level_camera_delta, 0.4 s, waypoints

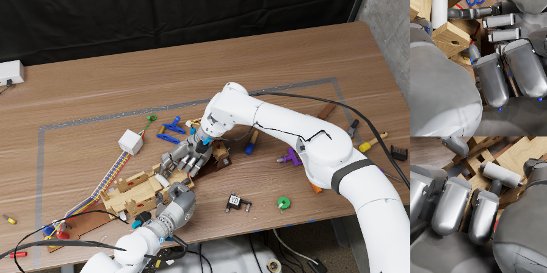R -118 1054 430, -63 28 -73, -28 -95 -13, 35, tips -64 -140 233, -60 -184 233, -30 -145 134, -9 -147 131, 10 -154 122. L -101 1051 381, -39 39 83, 90 -2 43, 53, tips -67 137 225, -66 201 227, -30 153 127, -9 155 123, 10 161 115. Camera 1131, 0 88 47, 100 0 0

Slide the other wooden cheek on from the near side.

R500499501501500500503t500500500i500500500 L500500500499500500504t500500500i500500500r500500500
